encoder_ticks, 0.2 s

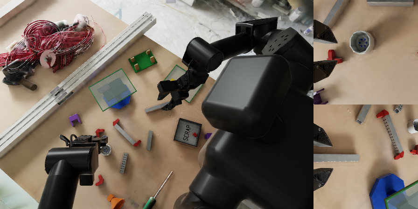R joints -22 -46 48 -137 -67 72 -25, 279 -39 56, 27 42 -86, 84 -54 0, 42. L joints -100 66 -120 -115 -101 -49 0, 399 266 62, 22 -23 -95, 78 63 2, 33. Camera 137 185 964, 17 -22 -96, -79 -62 0
1796,1519,2590,485,1283,2870,1760,42,905,2802,680,743,896,1494,2048,33

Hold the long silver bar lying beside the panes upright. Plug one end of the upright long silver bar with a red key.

1796,1519,2590,485,1283,2870,1760,42,920,2806,696,764,895,1495,2058,35
